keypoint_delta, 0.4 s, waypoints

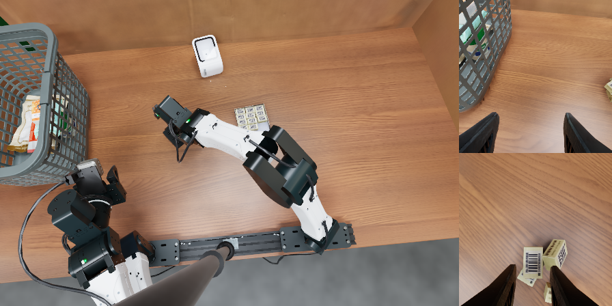R -177 759 333, -38 85 36, 70 1 72, 27. L -334 641 159, -24 50 83, 96 0 28, 51. Camera 824, -1 95 32, 100 1 0

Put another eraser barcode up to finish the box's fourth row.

R499525499513508498507507492 L500500500504500501495500499
